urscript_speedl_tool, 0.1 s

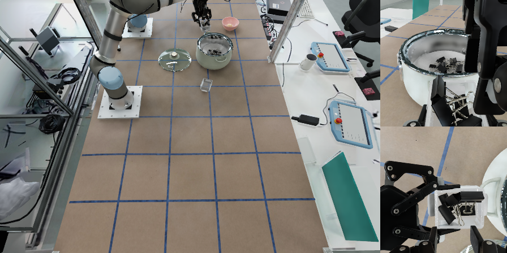R 79 807 1307, -1 100 0, 30 0 -95, 44. L 99 867 1309, 27 46 -85, -95 0 -30, 64. Camera 1015, 0 88 48, 100 0 0

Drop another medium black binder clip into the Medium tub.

speedl(in_tool([0.006, 0.000, 0.002, 0.00, 0.00, 0.00]), a=5) # right
rq_move(127) # right
speedl(in_tool([0.000, 0.000, 0.000, 0.00, 0.00, 0.00]), a=5) # left
rq_move(185) # left
